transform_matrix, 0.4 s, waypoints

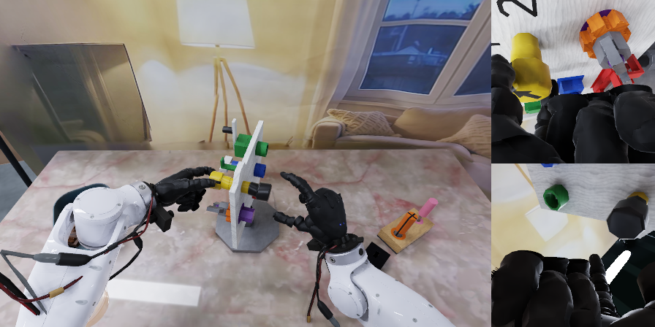R 448 -95 267, 26 96 2, -71 20 -68, 60, tips -33 -114 184, -29 -190 189, -18 -134 104, -4 -136 98, 14 -135 95. L 485 56 264, 11 -92 37, 73 -18 -66, 34, tips 7 129 197, 7 177 185, 1 131 108, 14 131 99, 30 132 94. Camera 91 -13 720, 71 0 -71, 1 -100 0
right matrix: 0.656 -0.707 0.263 0.448 -0.167 0.203 0.965 -0.095 -0.736 -0.677 0.015 0.267; gripper: 0.060; thumb: -0.033 -0.114 0.184; index: -0.029 -0.190 0.189; middle: -0.018 -0.134 0.104; ring: -0.004 -0.136 0.098; little: 0.014 -0.135 0.095
left matrix: -0.674 0.731 0.107 0.485 -0.342 -0.180 -0.923 0.056 -0.655 -0.658 0.371 0.264; gripper: 0.034; thumb: 0.007 0.129 0.197; index: 0.007 0.177 0.185; middle: 0.001 0.131 0.108; ring: 0.014 0.131 0.099; little: 0.030 0.132 0.094

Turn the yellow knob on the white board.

right matrix: 0.658 -0.706 0.262 0.448 -0.167 0.203 0.965 -0.095 -0.735 -0.678 0.015 0.266; gripper: 0.061; thumb: -0.032 -0.115 0.184; index: -0.028 -0.189 0.189
left matrix: -0.472 0.882 -0.015 0.487 -0.393 -0.226 -0.891 0.054 -0.789 -0.414 0.453 0.261; gripper: 0.000
